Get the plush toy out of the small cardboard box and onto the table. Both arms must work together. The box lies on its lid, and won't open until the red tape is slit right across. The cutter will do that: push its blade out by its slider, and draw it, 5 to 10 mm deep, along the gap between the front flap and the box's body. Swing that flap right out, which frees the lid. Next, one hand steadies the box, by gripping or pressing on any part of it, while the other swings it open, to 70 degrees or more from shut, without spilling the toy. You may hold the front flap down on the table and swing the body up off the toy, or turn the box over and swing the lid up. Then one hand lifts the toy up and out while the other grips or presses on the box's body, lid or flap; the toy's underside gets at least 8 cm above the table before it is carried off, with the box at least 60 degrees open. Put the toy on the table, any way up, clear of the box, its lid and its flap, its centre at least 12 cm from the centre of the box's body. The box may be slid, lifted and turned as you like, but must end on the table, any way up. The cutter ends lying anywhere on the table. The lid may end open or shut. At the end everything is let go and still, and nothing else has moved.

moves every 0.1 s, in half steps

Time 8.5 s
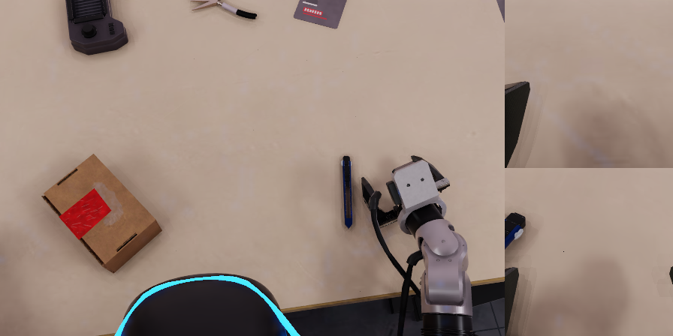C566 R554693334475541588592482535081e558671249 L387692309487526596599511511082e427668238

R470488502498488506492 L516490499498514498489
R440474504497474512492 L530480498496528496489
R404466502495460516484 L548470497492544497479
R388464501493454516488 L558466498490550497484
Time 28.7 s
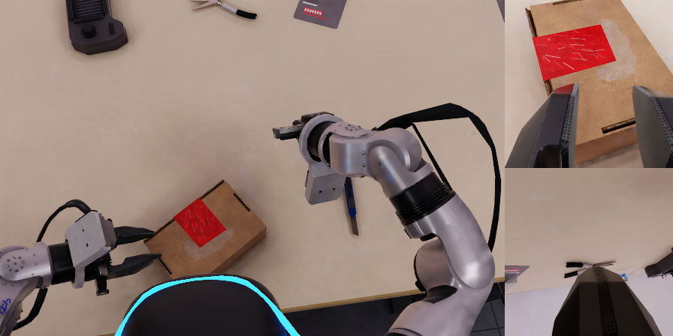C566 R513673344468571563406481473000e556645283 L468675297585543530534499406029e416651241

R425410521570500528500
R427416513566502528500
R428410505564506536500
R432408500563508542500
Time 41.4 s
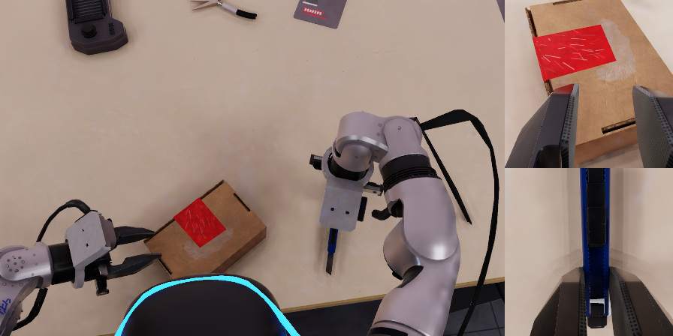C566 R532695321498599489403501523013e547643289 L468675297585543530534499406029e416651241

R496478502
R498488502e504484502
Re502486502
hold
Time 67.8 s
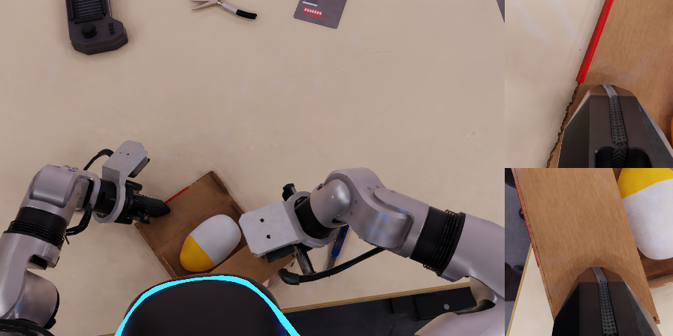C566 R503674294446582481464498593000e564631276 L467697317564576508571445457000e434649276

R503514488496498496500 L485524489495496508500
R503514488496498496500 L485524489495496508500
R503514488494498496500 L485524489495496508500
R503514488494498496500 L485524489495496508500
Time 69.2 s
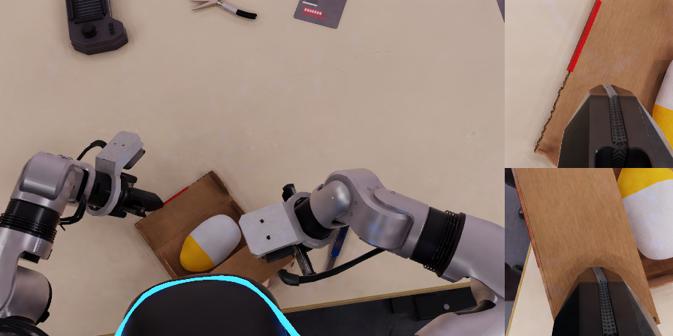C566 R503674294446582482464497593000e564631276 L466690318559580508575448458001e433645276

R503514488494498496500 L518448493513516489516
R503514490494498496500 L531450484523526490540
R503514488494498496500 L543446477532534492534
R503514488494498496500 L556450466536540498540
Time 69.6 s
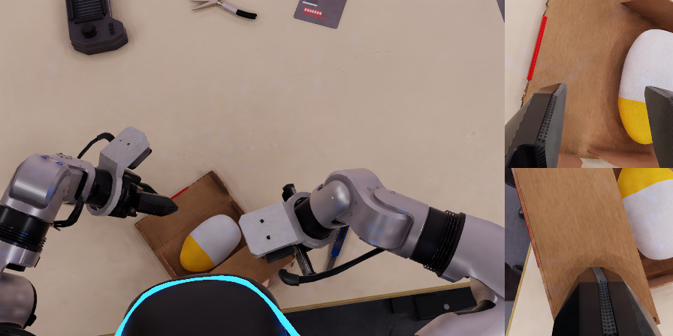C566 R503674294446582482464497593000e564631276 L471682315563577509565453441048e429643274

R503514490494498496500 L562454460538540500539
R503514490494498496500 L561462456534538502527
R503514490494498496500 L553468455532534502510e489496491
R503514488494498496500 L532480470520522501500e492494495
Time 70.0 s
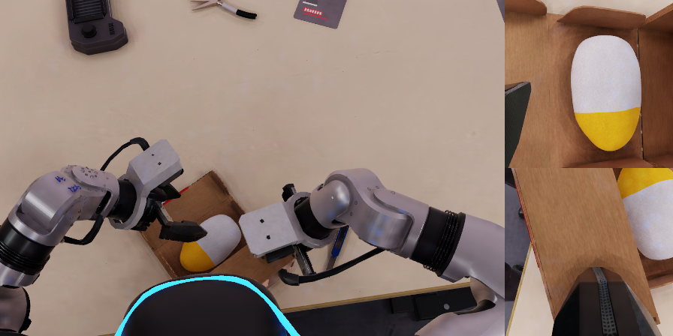C566 R503674294446582482464497593000e564631276 L480676308564576510551468420081e428644272

R503514488494498496500 L517490483510510499500
R503514490494498496500 L508498496
R503514488494498496500 L504498498
R503514490494498496500
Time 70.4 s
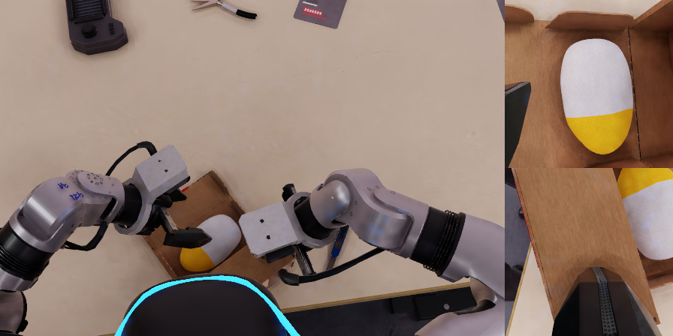C566 R503674294446582482464497593000e564631276 L481676307564576510549470418081e427643272

R503514488494498496500
R503514488494498496500
R503514488494498496500
R503514488494498496500
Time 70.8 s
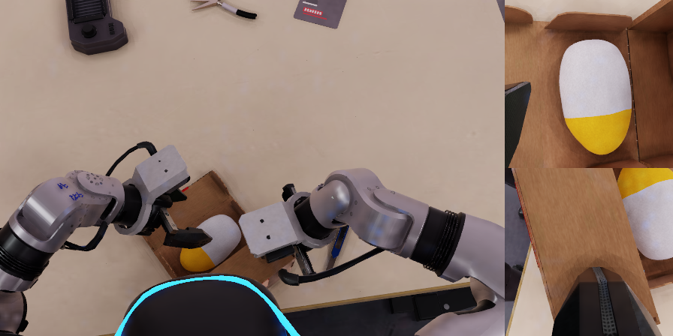C566 R503674294446582482464497593000e564631276 L481675307564576510549470418081e427644272

R503514488494498496500
R503514488494498496500
R503514488494498496500
R503514488494498496500
R503514488494498496500 L506522496
R503514488494498496500 L509544491
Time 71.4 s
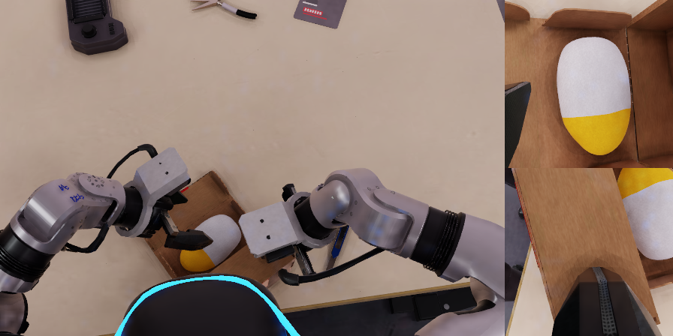C566 R503674294446582482464497593000e564631276 L482677306565575509549468418081e427645271

R503514488494498496500 L513554491
R503514488494498496500 L512554493
R503514488494498496500 L510550493
R503514488494498496500 L510548493
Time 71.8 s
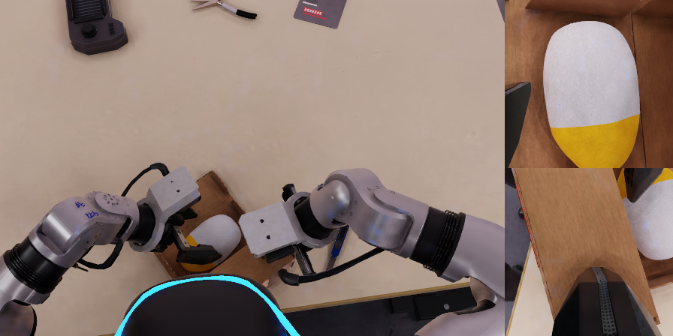C566 R503674294446582482464497593000e564631276 L484686304566575509548467419081e428650269

R503514488494498496500 L508540496
R503514488494498496500 L506532496
R503514488494498496500 L502522498
R503514488494498496500 L500516498
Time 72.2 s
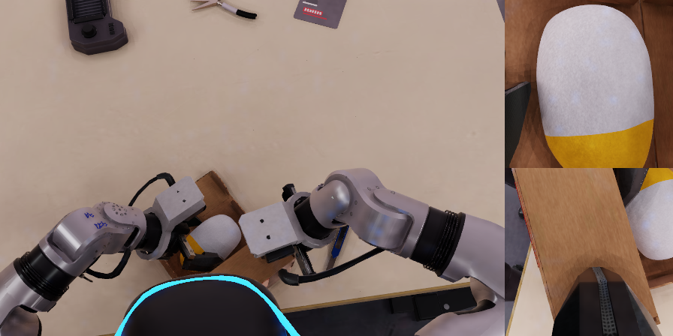C566 R503674294446582482464497593000e564631276 L485691303565575510549468419081e428653268

R503514488494498496500 L500508500502502502460
R503514488494498496500 L500506500500502502460
R503514488494498496500 L500504500500502500460
R503514488494498496500 L500502500500500500460
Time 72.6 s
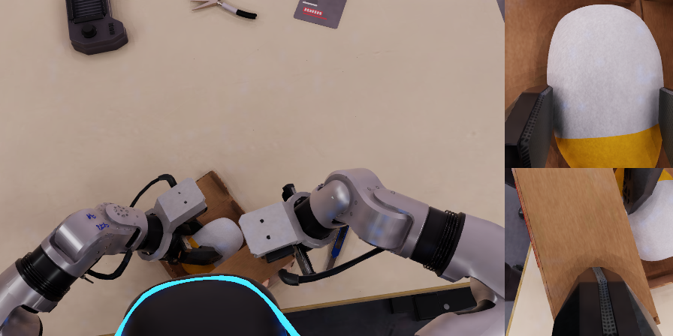C566 R503674294446582482464497593000e564631276 L486692302566575509548468418052e428654268

R503514488494498496500 L498502502502500502460
R503514488494498496500 L498502500500500502460
R503514488494498496500
R503514488494498496500
R503514488494498496500
R503514488494498496500
R503514488494498496500
R503514488494498496500
R503514488494498496500
R503514488494498496500
R503514488494498496500
R503514488494498496500
R503514488494498496500
R503514488494498496500
R503514488494498496500
R503514488494498496500 L494476506
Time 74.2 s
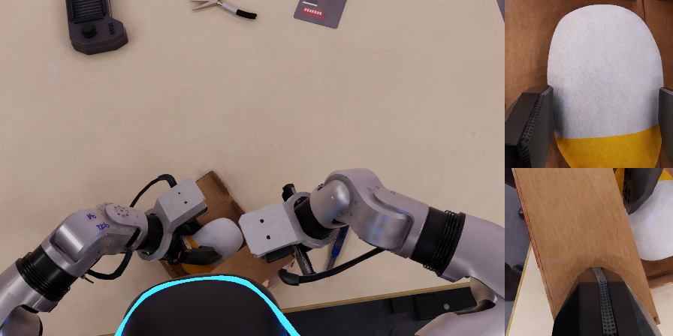C566 R503674294446582482464497593000e564631276 L485692303565576509548469418052e428653268

R503514488494498496500 L491452513
R503514488494498496500 L487434515
R503514488494498496500 L491428511
R503514488494498496500 L492424506
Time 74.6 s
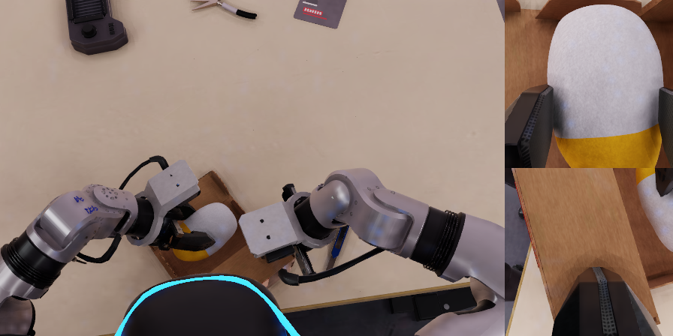C566 R503674294446582482464497593000e564631276 L484683305564576510548471417052e428648270

R503514488494498496500 L494418504
R503514488494498496500 L496414500
R503514488494498496500 L496412498
R503514488494498496500 L498444496
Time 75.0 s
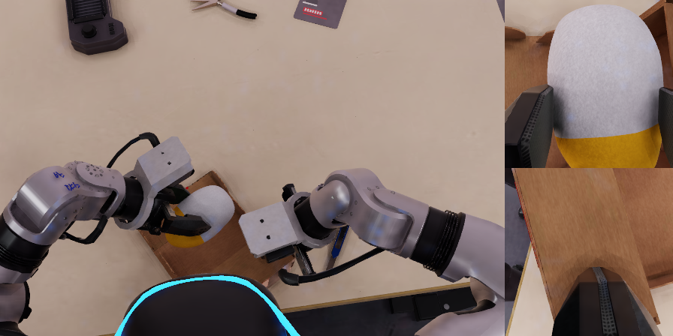C566 R503674294446582482464497593000e564631276 L483667306564576510548471417051e429640274

R503514488494498496500 L498474498e496476498
R503514488494498496500 L498496500e494486494
R503514488494498496500
R503514488494498496500
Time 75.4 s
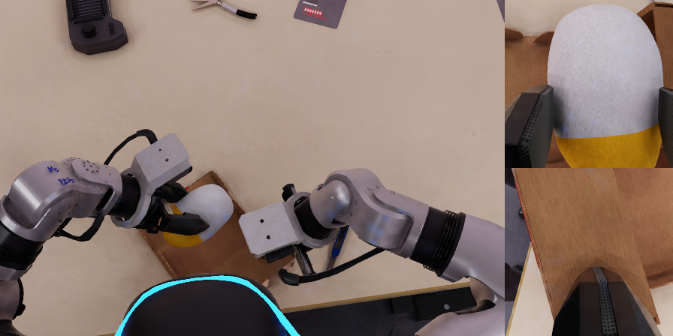C566 R503674294446582482464497593000e564631276 L483665306564576509548470417051e428637274

R503514488494498496500
R503514488494498496500 L498496502
R503514488494498496500 L500496502
R503514488494498496500
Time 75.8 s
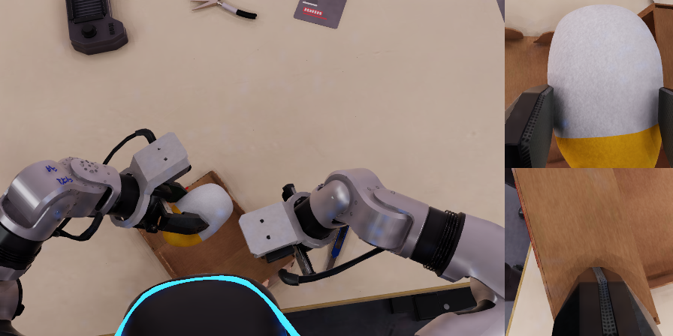C566 R503674294446582482464497593000e564631276 L483665306564576509548469418051e428637273

R503514488494498496500
R503514488494498496500
R503514490494498496500
R503514488494498496500
R503514488494498496500 L458502495500494500490
R503514488494498496500 L413506489502488500490
R503514488494498496500 L381508488502484500490
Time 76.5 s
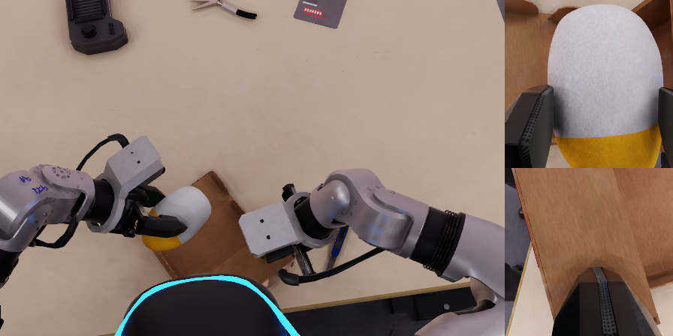C566 R503674294446582482464497593000e564631276 L473666305564576512553467422051e423636267

R503514488494498496500 L385506487504486500490
R503514488494498496500 L387504487504488500490
R503514488494498496500 L385508485504488502490
R503514488494498496500 L381508488504486502490
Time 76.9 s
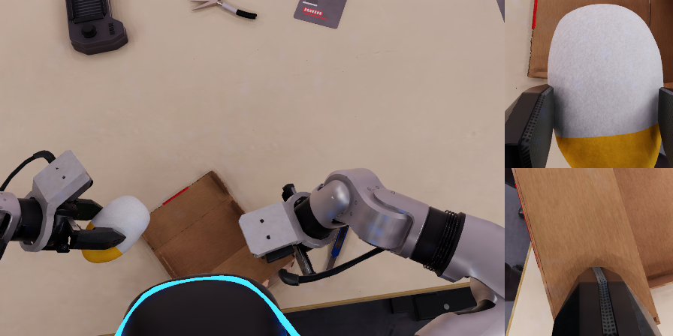C566 R503674294446582482464497593000e564631276 L453667302563575519560467427051e416631253

R503514488494498496500 L377508490504484502490
R503514488494498496500 L389518491504486500490
R503514488494498496500 L401530492502488502490
R503514488494498496500 L432552494502492502490
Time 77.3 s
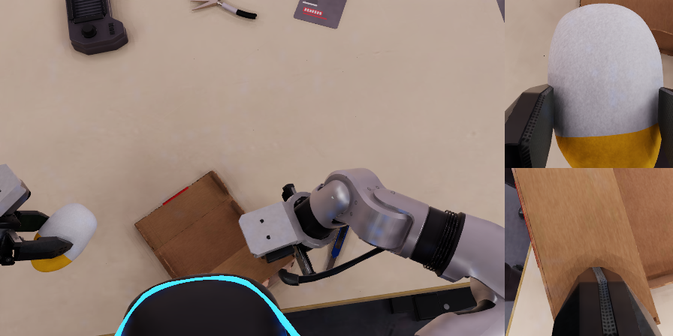C566 R503674294446582482464497593000e564631276 L437670300563574524565467431051e415629247

R503514488494498496500 L450570495500494504490
R503514490494498496500 L474590494
R503514488494498496500 L484598497
R503514488494498496500 L490580497
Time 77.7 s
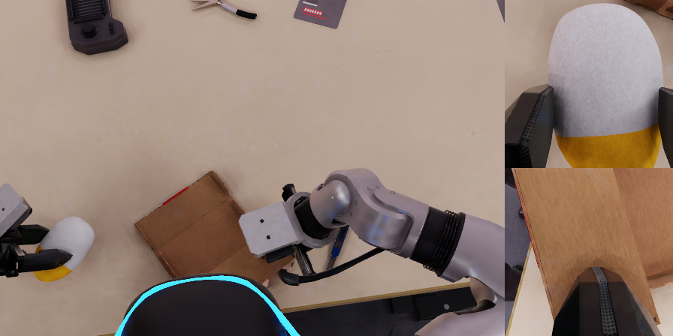C566 R503674294446582482464497593000e564631276 L432685300563574526566467433051e414636248

R503514488494498496500 L490560497
R503514488494498496500 L488536495
R503514488494498496500 L490526493
R503514488494498496500 L490516493
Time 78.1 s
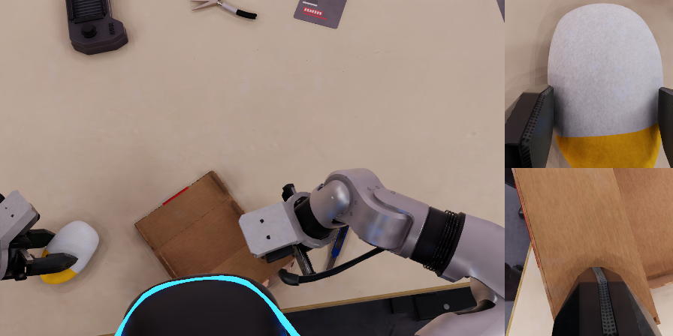C566 R503674294446582482464497593000e564631276 L432691301562574527567469432051e415640249

R503514488494498496500 L492512493
R503514488494498496500 L492508493
R503514488494498496500 L494506492
R503514488494498496500 L494506492
R503514488494498496500 L496506492
R503514488494498496500 L496506492
R503514488494498496500 L496506492
R503514488494498496500 L493508490
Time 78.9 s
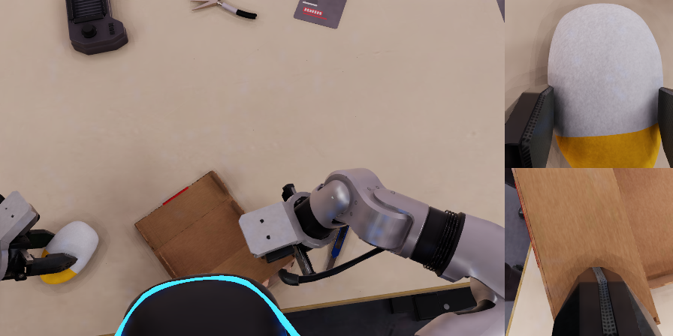C566 R503674294446582482464497593000e564631276 L431691300561574527567469433051e415640249

R503514488494498496500 L493506490
R503514488494498496500 L494504494
R503514488494498496500 L494504494
R503514488494498496500 L494504494
R503514488494498496500 L496502494
R503514488494498496500 L496502494
R503514488494498496500 L496502494
R503514488494498496500 L494504496
R503514488494498496500 L494504494
R503514488494498496500 L496504494
R503514488494498496500 L496502494
R503514488494498496500 L496502494
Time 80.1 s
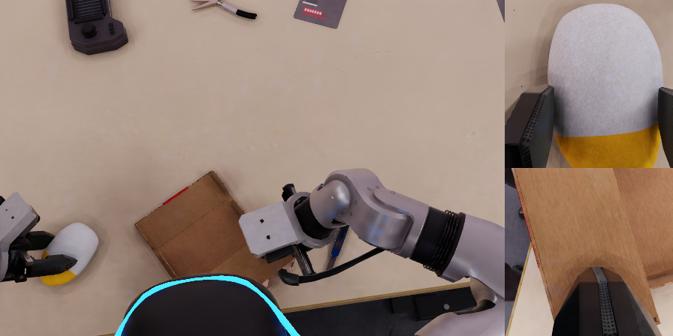C566 R503674294446582482464497593000e564631276 L431692300561574527567469433051e415640249

R503514490494498496500 L494502494498500502531
R503514488494498496500 L494502494498500502531
R503514488494498496500 L494504494498500502526
R503514490494498496500 L496502494498500502507
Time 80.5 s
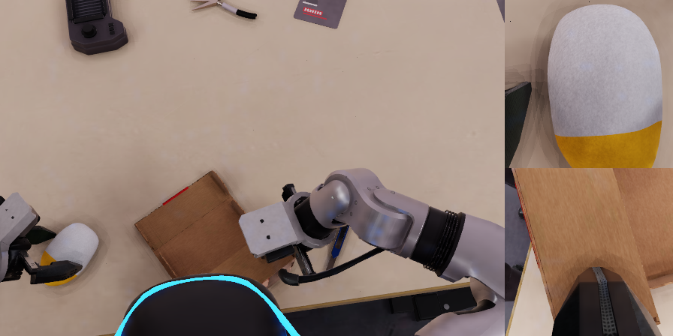C566 R503674294446582482464497593000e564631276 L431692300561574527567469433080e415640249

R503514488494498496500 L496502496
R503514490494498496500 L496502494
R503514488494498496500 L494504494
R501490490494498496500 L490482499
R497466492494498496500 L482460503
R502450498 L478442505
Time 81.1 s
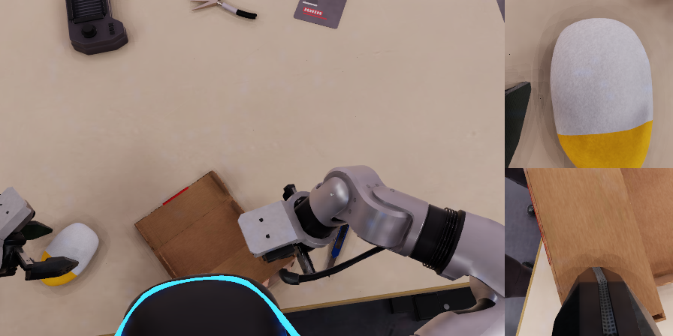C566 R503672293449583479463501593000e564629276 L431687301562574526566469432081e415638249

R505440510 L476440506
R527448522 L476440508
R544456533 L476440506
R534472526 L480462501
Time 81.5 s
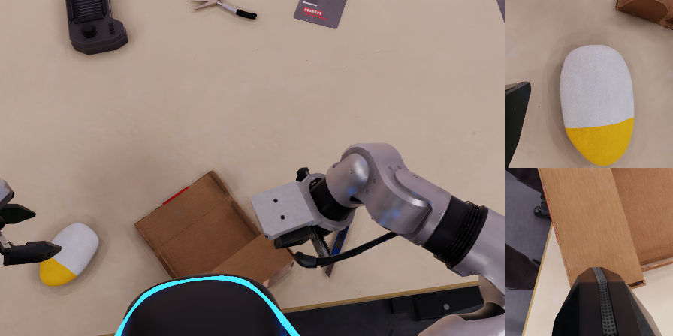C566 R508664296448582477464503593000e565626275 L428676304562574526566469432081e415634251

R515486517506498502500 L484486495
R502496506 L492500495
R500496506 L494502496
R500496506 L494502496
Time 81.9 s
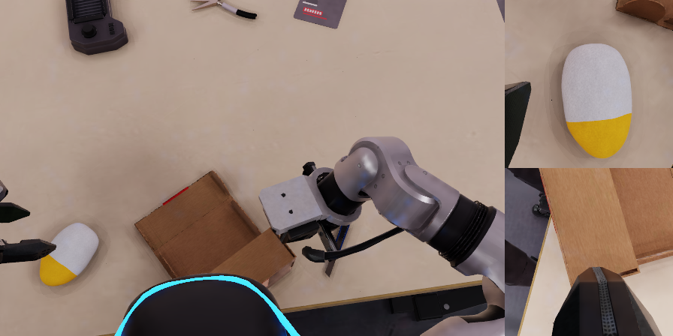C566 R509663296448582477463503593000e565626274 L427675303562574526567468432081e415634251

R500496506 L494500496
R500498506 L494500496
R500498506 L494500496
R498498506 L494500496
R498496506 L494500496
R498496506 L494500496
R500498506 L496502498
R498498506
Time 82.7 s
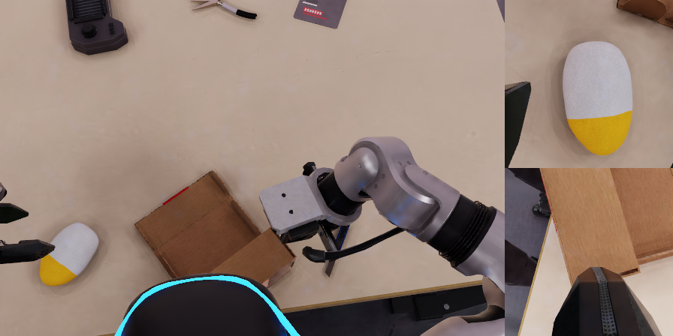C566 R509663296448582477463503593000e565626274 L427675303561575526567469433081e415634251

R498498506
R498496506
R498496506504500500540
R498498506504500500540
R498498506504500500540
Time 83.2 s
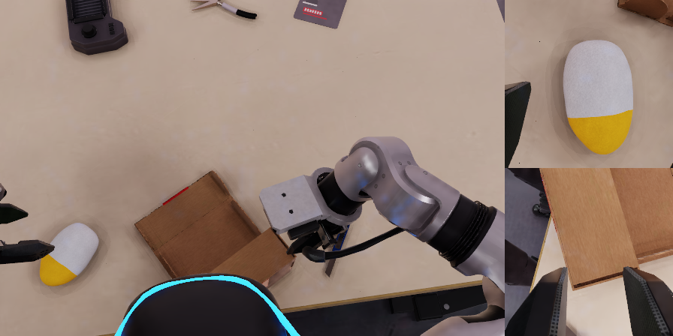C566 R509663296448582477463503593036e565626274 L427675303561575526567469433081e415634251

R498496506504500500540
R498496506504498500538
R498498506504498502523
R498498506504498502508
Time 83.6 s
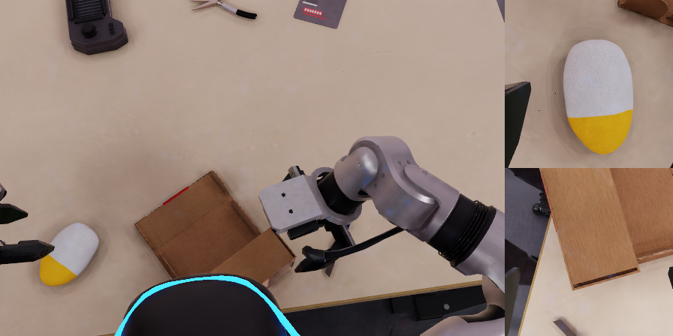C566 R509663296448583477463503593080e565626274 L427676303561575526567469433081e415634251

R498498506
R498496506
R498496506
R498498506
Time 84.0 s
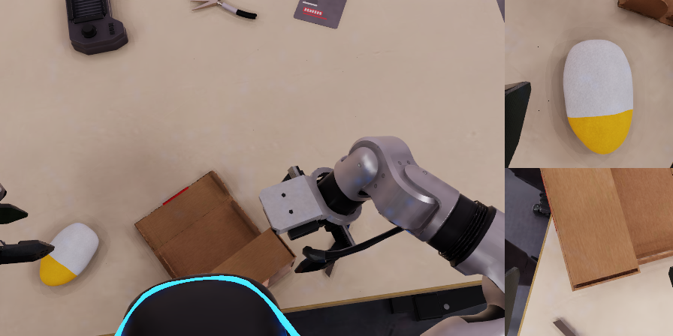C566 R509663296448582477463503593080e565626274 L427676303561575526567469433081e415634251

R498496506
R498496506
R500496506
R498498506
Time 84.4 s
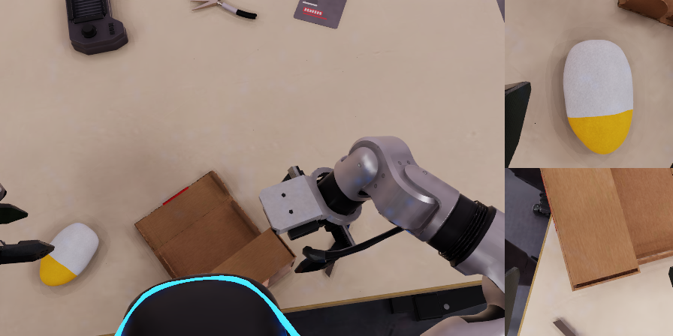C566 R509663296448582477463503593080e565626274 L427676303561575526567469433081e415634251

R498496506
R498498506
R498496506
R498496506
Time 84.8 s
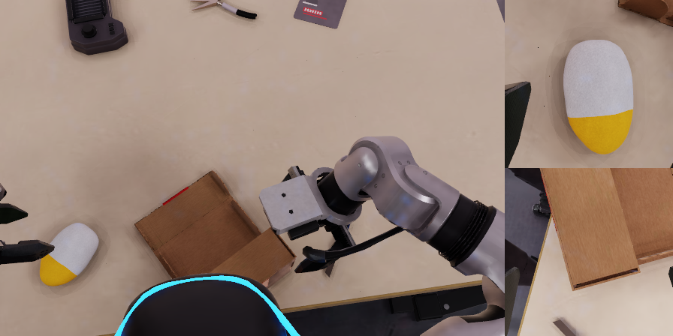C566 R509663296448582477463503593080e565626274 L427676303561575526567469433081e415634251

R498496506
R498496506
R498498506
R498498506
R498496506
R498496506
R498498506
R498496506
R498496506
R498496506
R498498506
R498498506
R498498506
R500498504
done
